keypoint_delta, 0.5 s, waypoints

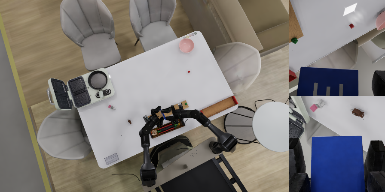R 140 1273 52, -87 49 -1, 33 57 -75, 53. L 113 1302 65, 56 53 64, -34 -56 75, 75. Camera 1497, -1 99 15, 100 1 0

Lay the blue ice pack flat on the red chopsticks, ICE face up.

R500500500502503497498497503 L500500501503502497499498505
